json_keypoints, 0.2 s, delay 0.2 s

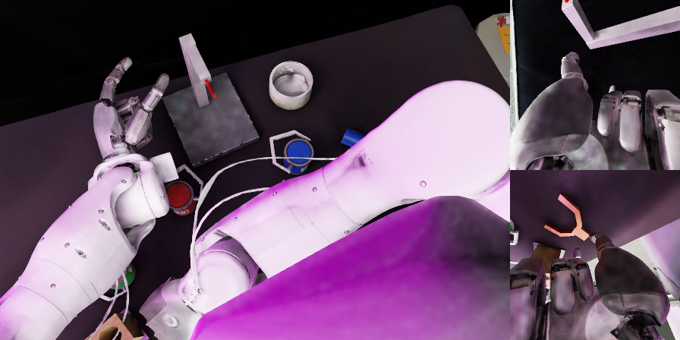R 213 204 38, 7 6 -100, 17 -98 -4, 36, tips -43 -75 195, -41 -124 200, -24 -81 96, -2 -80 89, 17 -88 80. L 600 138 189, 58 -80 14, 75 46 -47, 94, tips -54 48 186, -59 163 191, -24 86 93, -4 87 86, 15 92 76. Camera 187 88 795, 31 -10 -94, -31 -95 0
{"right": {"points": [204.2, 197.6, 157.1, 208.1, 231.7, 38.8, 217.8, 176.8, 36.4], "thumb": [-43.2, -74.7, 194.9], "index": [-40.7, -123.8, 199.9], "middle": [-23.6, -80.7, 96.0], "ring": [-1.9, -80.4, 89.5], "little": [16.9, -87.8, 80.3]}, "left": {"points": [530.2, 233.8, 172.1, 642.6, 163.7, 162.5, 556.8, 111.3, 216.1], "thumb": [-53.9, 48.3, 186.5], "index": [-59.1, 163.3, 191.0], "middle": [-24.2, 86.4, 93.0], "ring": [-4.4, 86.5, 86.1], "little": [14.6, 91.9, 75.9]}}

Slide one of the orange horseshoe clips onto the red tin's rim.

{"right": {"points": [205.9, 200.4, 132.4, 211.5, 229.1, 13.7, 219.3, 183.1, 12.1], "thumb": [-41.3, -78.6, 193.9], "index": [-38.8, -117.9, 198.5]}}
